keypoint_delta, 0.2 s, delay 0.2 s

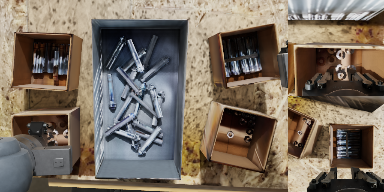R 256 669 14, 0 100 0, -18 0 98, 28. L -205 806 -146, 0 100 0, 1 0 -100, 29. Camera 836, 0 100 -7, 100 0 0

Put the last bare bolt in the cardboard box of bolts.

R500500500501501495499501504 L499500502498500496499500505
